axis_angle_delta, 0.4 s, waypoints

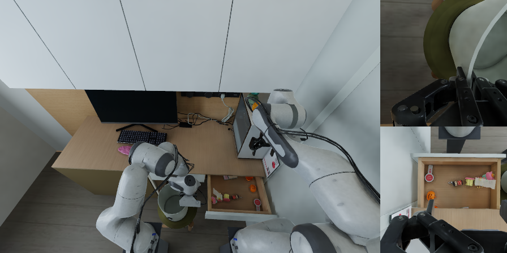R 338 -339 421, -32 0 -95, 0 100 0, 87. L 268 57 -133, -1 7 -100, 0 100 7, 9. Camera -79 2 1111, 66 5 -75, 5 -100 -2

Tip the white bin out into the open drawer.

right position: 0.0 0.0 0.0; rotation: 0.68 0.30 -0.66 0.1
left position: 0.3 -0.7 -1.9; rotation: -0.93 -0.32 -0.18 1.3; gripper: 0.0
